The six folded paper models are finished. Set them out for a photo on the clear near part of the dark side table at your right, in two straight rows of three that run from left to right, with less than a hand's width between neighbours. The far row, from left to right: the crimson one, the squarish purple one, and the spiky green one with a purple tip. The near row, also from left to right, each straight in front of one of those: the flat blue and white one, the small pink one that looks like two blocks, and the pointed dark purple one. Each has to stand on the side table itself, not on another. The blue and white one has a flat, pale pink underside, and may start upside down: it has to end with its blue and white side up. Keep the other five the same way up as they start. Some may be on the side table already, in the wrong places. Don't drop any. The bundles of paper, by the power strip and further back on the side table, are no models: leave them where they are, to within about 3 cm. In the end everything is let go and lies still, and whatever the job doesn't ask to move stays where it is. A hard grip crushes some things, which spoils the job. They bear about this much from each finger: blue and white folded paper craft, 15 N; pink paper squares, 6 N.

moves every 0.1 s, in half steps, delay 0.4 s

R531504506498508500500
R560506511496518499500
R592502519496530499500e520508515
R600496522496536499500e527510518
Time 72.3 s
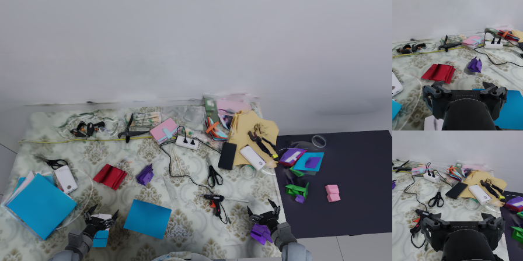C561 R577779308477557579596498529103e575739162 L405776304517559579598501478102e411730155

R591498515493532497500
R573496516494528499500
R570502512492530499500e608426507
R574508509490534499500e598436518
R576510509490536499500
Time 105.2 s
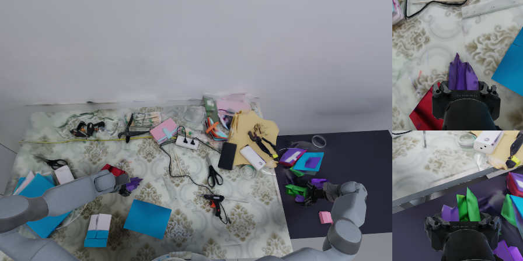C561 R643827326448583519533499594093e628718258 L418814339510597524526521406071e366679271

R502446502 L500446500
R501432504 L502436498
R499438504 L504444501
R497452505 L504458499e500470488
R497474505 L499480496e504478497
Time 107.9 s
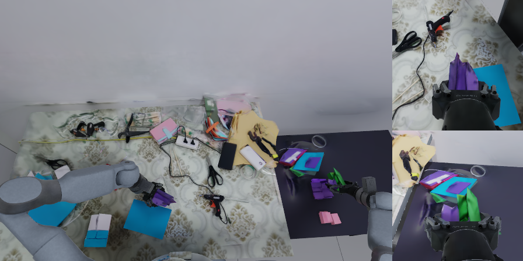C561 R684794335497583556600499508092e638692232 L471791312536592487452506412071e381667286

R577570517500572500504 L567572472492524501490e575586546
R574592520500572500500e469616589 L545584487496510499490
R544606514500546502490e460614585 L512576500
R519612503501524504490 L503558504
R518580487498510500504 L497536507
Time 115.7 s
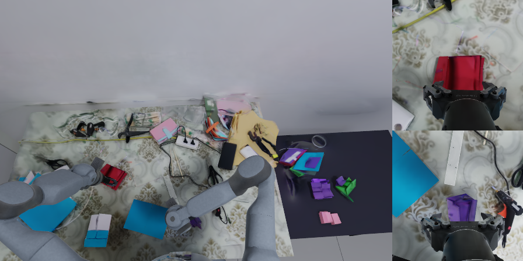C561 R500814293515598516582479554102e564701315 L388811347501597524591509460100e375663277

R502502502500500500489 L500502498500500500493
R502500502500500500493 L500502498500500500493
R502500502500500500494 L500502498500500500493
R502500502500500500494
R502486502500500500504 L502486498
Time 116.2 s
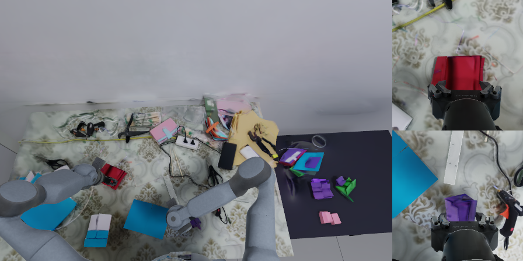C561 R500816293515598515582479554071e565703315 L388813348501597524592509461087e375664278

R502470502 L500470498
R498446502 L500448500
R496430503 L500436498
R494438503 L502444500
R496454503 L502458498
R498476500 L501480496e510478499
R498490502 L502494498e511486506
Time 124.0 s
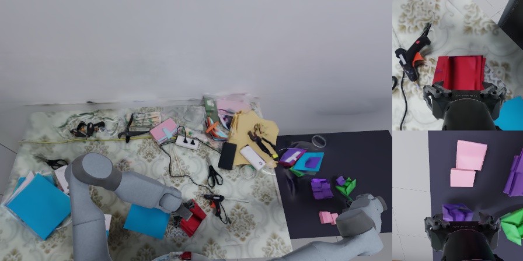C561 R713826298531595504482502598092e631693264 L500813295523597493439508421100e419674310

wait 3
R496500503
R495500505
R493500507
R493500507
R493500507
R497500505
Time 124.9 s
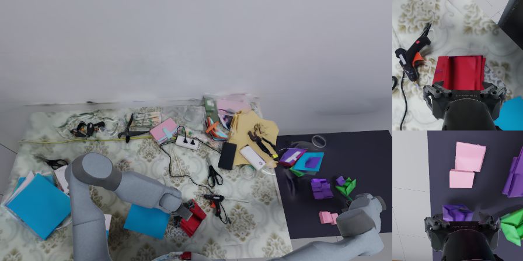C561 R713826299531595503482502598092e631693264 L500813295523597493439508421100e419674310

hold
hold
hold
R497500505
R495500505
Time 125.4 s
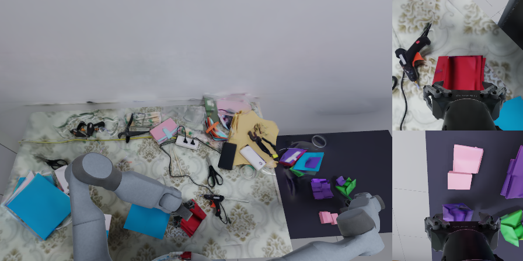C561 R712825299531595503482502598092e631692264 L500813295523597493439508421100e419674310

R495500507
R495502507
R497502505
hold
hold
hold
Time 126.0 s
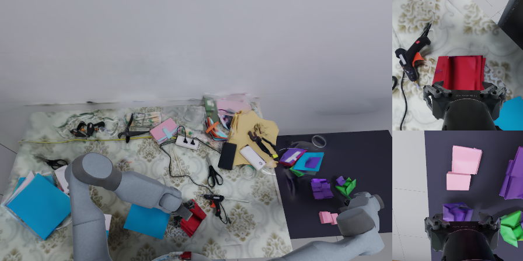C561 R711825300531595503482502598092e631692264 L500813295523597493439508421100e419674310

R498500498
R500500498
R499500496
R503498493
R503498493
R503498493
R503500492
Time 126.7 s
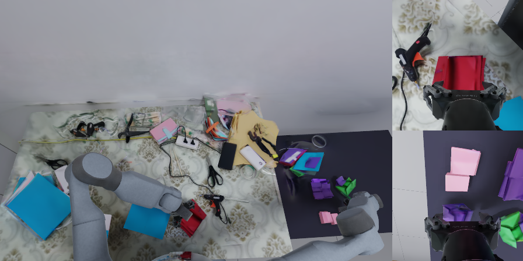C561 R710826300531595503482502598092e631692264 L500813295523597493439508421100e419674310

R504500487
R505498491
R503498495
hold
hold
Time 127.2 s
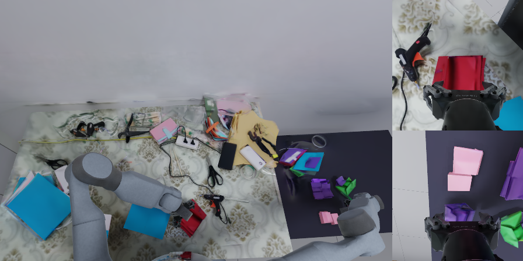C561 R711826299531595503482502598092e631692264 L500813295523597493439508421100e419674310

R500482500 L500482500
R500464498 L500466502
R496442503 L500438500500502500500
R491430507500502502500 L496420499500504500500
R462428530503506506500 L475416498500510500500
R438432547503508508500e513466437 L454422492500516500500e445436457
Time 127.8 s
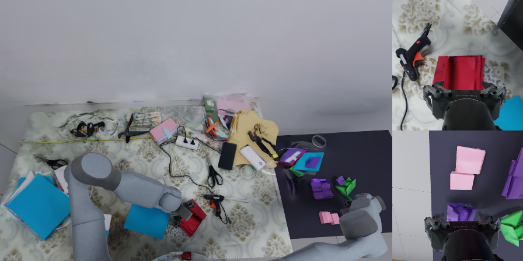C561 R711823298531595503482503598092e632689261 L500811296522597493439508421100e418672309

R405444566505508509510e510478446 L422442491500520502500e426448450
R382454576507512509510 L401458488498524502500
R365466572504510512508 L387476486498526502500
R362472564502510512500 L385484488498528502500
R363476558504512512500e501498494 L385492484497530505500e420492437
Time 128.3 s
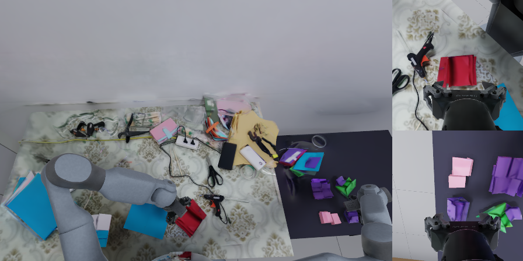C561 R704807302530595500486504599093e635679250 L493793296521597491432508427100e409658301

R360478553504512512500e501504496 L385496490499530504500e418504435
R357486543504514514500 L387502488498530502500
R356488539504514514500 L387504488498530502500
R357490531502512514500 L387506488498530502500
R356492525502512514500e499508508 L386508492500530502500e431524427
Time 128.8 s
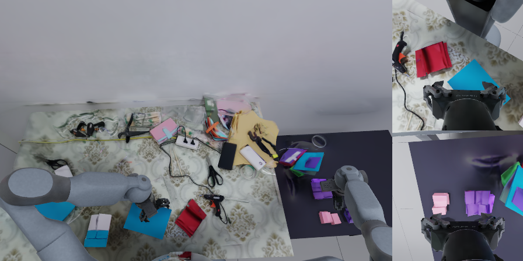C561 R673799317522598500499501600102e635675247 L464788293515598486415506447100e390651286

R357494517504514512500e503516504 L386512492501530504500e430536421
R352496513504516514500 L390516492500528502500
R351498505504516514500 L390518494500526502500
R355496505506514511500e498510512 L390520492500524502500
R354498495506514513500e499516510 L392524491500522502500
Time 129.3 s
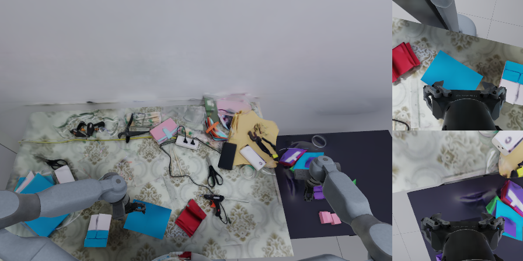C561 R638796325511599501514498599102e634675249 L435790290508598482403503474100e373654269

R351498489506514513500 L392528491500518500500
R356500480504514512500 L402526494500510500500e521448503
R355500479504512512500 L402520494498506502500e529442520
R373498472505512505500 L427512496
R373500464505512505500e446432571 L447506494
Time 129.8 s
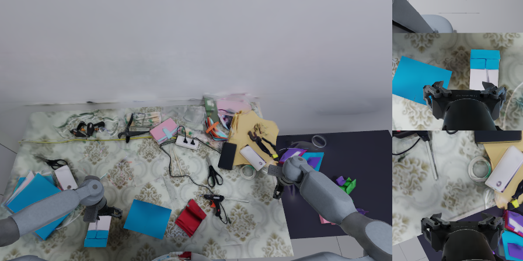C561 R603795327500600505531495595102e633675253 L406795287502598482400502499100e361662251

R370502454505512507500 L478500499e521470521
R368502450505510507500 L492500497e529464536
R362504441503510508500e463508562 L496498499
R364504437505508507500e454510573 L499500494
R367504430505508507500 Le524478527
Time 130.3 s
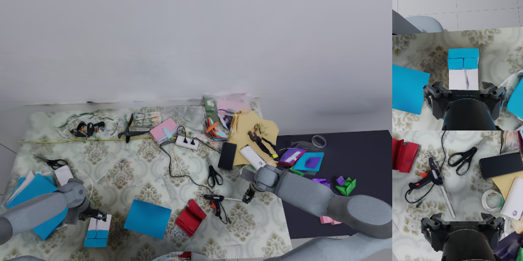C561 R567795322492599512546493588102e623662269 L389799286501598482400502503100e364654251

R369504422503508508500 Le531472534
R369504418503504508500 L495500497
R372504413503504506500e392534603 L499502496
R379504417e381542596 Le522482523
R384502424 Le528478528
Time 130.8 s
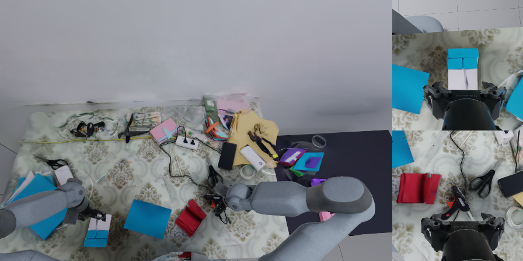C561 R535795310488597520558490581102e612664286 L388799287501598482400502503100e369649257

R408498449
R431496470
R466498491e476522514
R487500496e498516502 Le514490514
Le512492512
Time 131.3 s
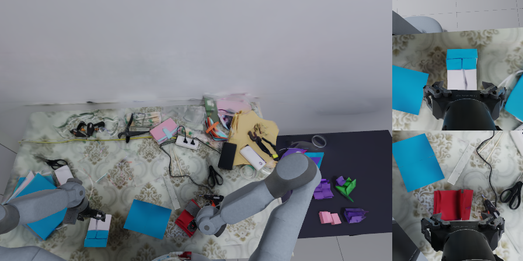C561 R506796292486596523561490578102e588673307 L388799286501598481400501503100e373646261

hold
hold
hold
R492526501 L493524497501498492500
R488552504 L485548494499496482500
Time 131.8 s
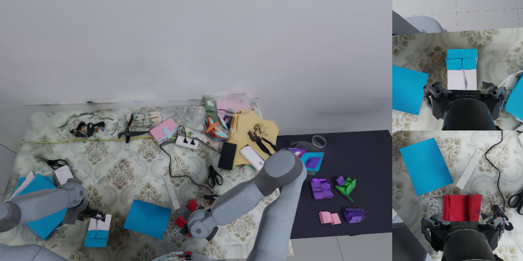C561 R500795290486596522561491579102e580677311 L388799286501598481400501503100e373646262

R488576504 L486570486499494482500
R489586508e489584508 L490576487500496488500e481560521
R493570507e500576500 L503562492501498494500e494544529
R496552503 L499544494
R497530507 L504528499
R498522502 L501520496
